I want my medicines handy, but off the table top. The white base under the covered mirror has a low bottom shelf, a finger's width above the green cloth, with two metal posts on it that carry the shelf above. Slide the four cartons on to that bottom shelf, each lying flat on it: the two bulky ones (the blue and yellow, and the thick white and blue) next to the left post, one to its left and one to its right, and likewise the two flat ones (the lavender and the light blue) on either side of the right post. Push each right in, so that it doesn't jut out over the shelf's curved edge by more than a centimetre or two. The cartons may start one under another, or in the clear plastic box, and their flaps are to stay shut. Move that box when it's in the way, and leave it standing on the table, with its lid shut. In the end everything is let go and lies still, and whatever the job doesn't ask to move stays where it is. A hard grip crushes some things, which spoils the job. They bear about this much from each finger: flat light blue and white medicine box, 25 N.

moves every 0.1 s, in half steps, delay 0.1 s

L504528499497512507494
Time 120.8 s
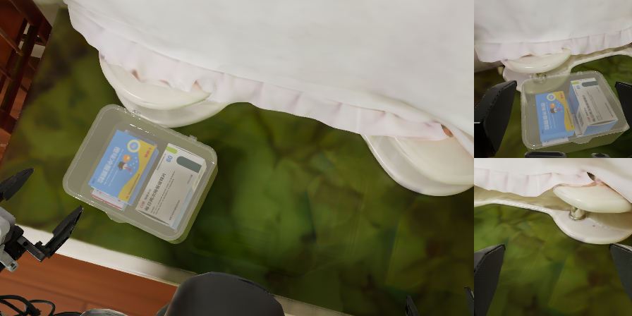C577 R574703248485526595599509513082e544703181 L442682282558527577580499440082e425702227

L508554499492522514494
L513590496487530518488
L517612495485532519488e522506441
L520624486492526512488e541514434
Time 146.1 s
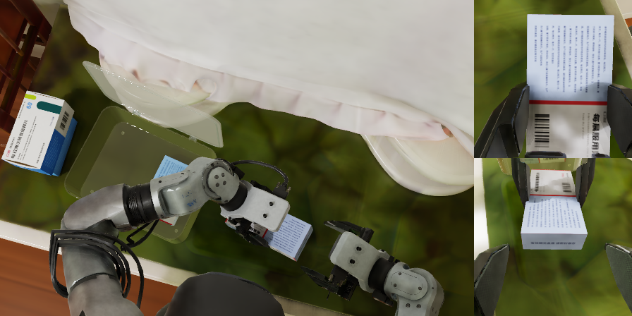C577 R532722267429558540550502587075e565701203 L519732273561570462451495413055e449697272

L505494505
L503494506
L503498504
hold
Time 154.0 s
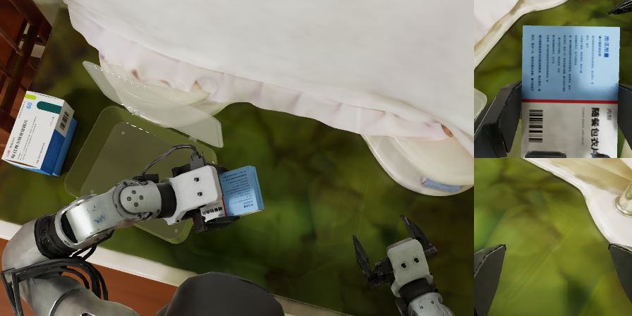C577 R558729274464545582590494543081e555707195 L503710283580559511514499401068e431694260

R374472473484424501500 L574598457499582518500
R383474471484428501500 L559610464499578518500
R410482475486446502500 L536598475503562516500
R433488477489460504500 L524576486506548511500
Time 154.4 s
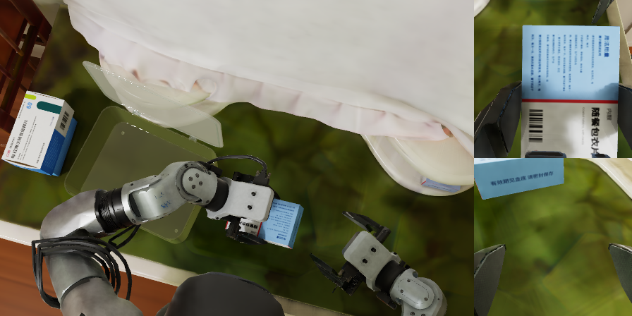C577 R536724271433552554561496579081e562703200 L518724275571564471465496406068e443696269

R465496486492480503500 L508542497505526507500
R486500492494492503500 L503514504505510503500
R497500496 L499500506
L501494506
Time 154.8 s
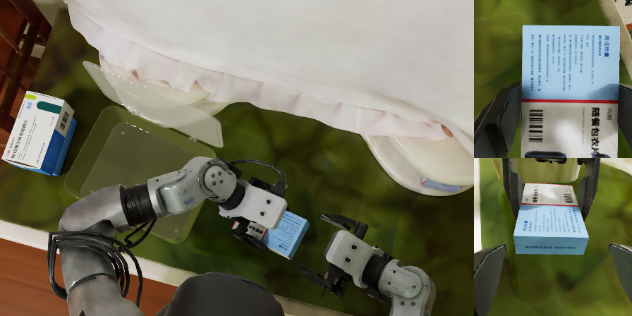C577 R530723269426553542549500587081e564702203 L519732273563567461452495413068e448698271

L501494506
L501494506
L501494506
L501494504
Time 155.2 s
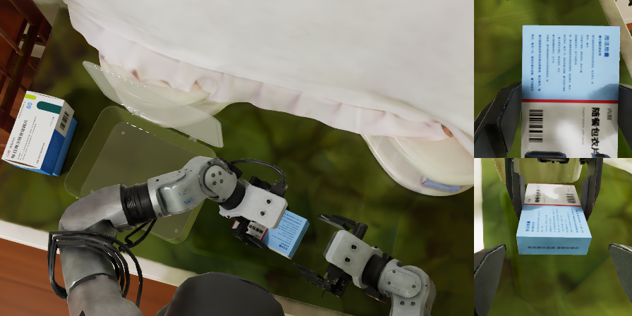C577 R530723268426553542549501587081e564702203 L520732273563567462452496413068e448697271

L500496502
hold
hold
hold
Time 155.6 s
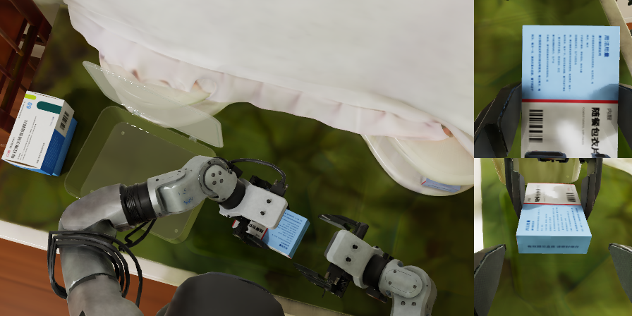C577 R530723269426553542550501587081e564703203 L520731273563567462451496413068e448697271

R492514501496500499500
R482526503493500497500
R475532508493500497500
R472528513
R472524513
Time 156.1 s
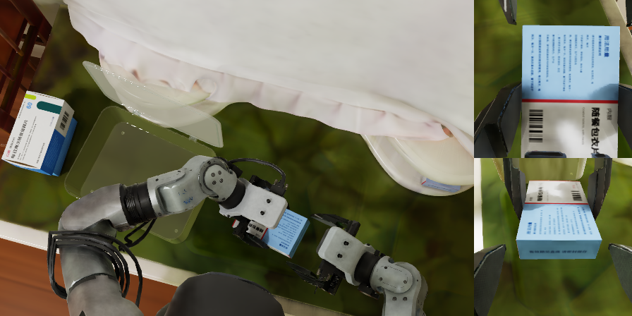C577 R527726270426554540549503587081e563704205 L520731273563567462451497413068e448697271

R474522513
R483516507500500498494
R492508503500500498494
R498504500500500498488
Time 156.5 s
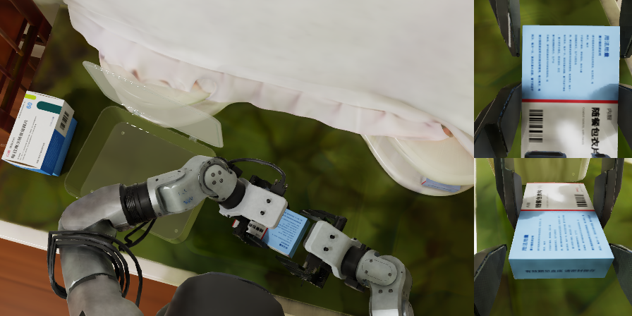C577 R523728271426554540550504587078e561705207 L520731273563567462451497413068e448697271

R498502500500500500488
R498502500502500500488 L500500500500500500514
R498502500502500500488 L500500500500500500514
R498500500502498500488 L500500500500500500509
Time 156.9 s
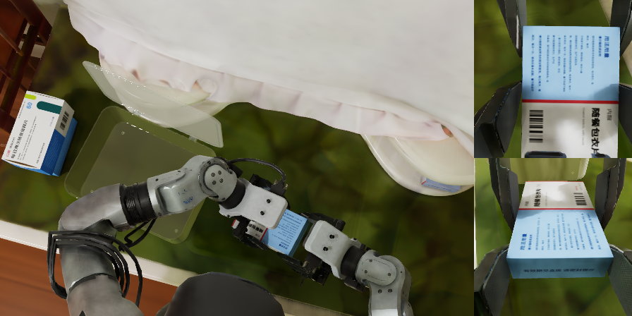C577 R523729272426554540550504587067e561706207 L520731273563567462451497413076e448697271

R498500500500500500488
R498500498500500500488 L482480511
R500500500500500500494 L465458520
R500500500500500500494 L458454526498492500500
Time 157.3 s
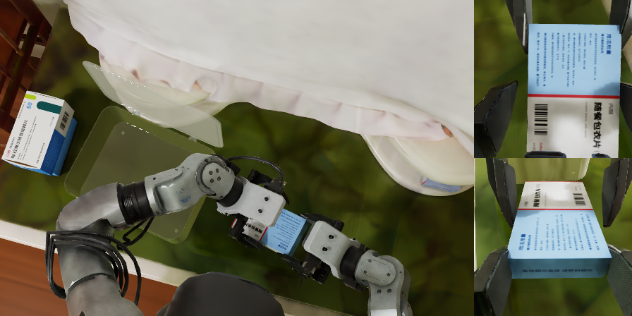C577 R523729272426554540550503587064e561706207 L517730275563568463452498412080e446696271

R500500500500500500488 L463458523496484499500
R510504510504516499494 L461476531496460501494
R520508521506534501489 L458488540496440503494
R534510535511554502494 L449492547496426501489
